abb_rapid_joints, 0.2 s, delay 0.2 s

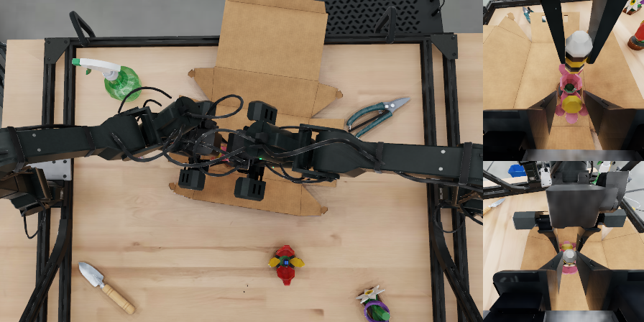R joints -11 108 71 -9 -1 -1, 88 33 121, 11 69 -72, 99 -16 -1, 18. L joints 22 101 47 2 20 22, 93 61 61, -11 -67 -73, -99 14 2, 40. Camera -1 -3 847, 9 2 -100, 0 -100 -2
T_ROB_R: MoveAbsJ [-10.6,108.5,71.4,-8.9,-1.2,-0.5], vmax, fine, tool0;
T_ROB_R: g_MoveTo 17.8;
T_ROB_L: MoveAbsJ [21.8,101.3,47.4,2.0,20.1,22.2], vmax, fine, tool0;
T_ROB_L: g_MoveTo 39.5;

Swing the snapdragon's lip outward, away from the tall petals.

T_ROB_R: MoveAbsJ [-10.6,112.5,69.8,-3.1,-1.3,-0.3], vmax, fine, tool0;
T_ROB_R: g_MoveTo 0.0;
T_ROB_L: MoveAbsJ [21.9,101.4,47.1,2.1,20.2,22.4], vmax, fine, tool0;
T_ROB_L: g_MoveTo 39.1;
